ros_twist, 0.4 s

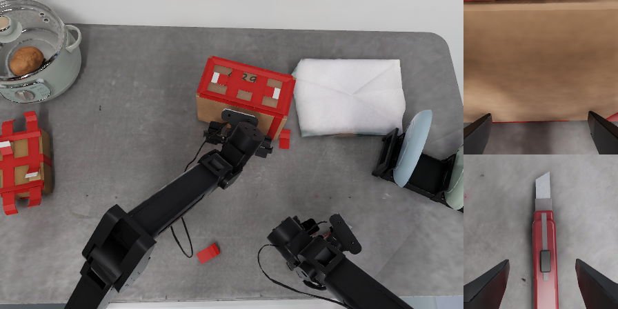R 196 -245 70, 22 -41 -89, -87 -49 1, 56. L 495 -75 46, 71 -21 -67, -28 -96 0, 81. Camera 147 2 880, 32 -5 -95, -2 -100 5

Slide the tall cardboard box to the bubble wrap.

right_twist: {linear: {x: -0.004, y: -0.009, z: -0.002}, angular: {x: -0.02, y: -0.01, z: 0.01}}
right_gripper: {position: 0.056}
left_twist: {linear: {x: 0.029, y: -0.007, z: -0.002}, angular: {x: 0.00, y: 0.00, z: 0.00}}
left_gripper: {position: 0.082}
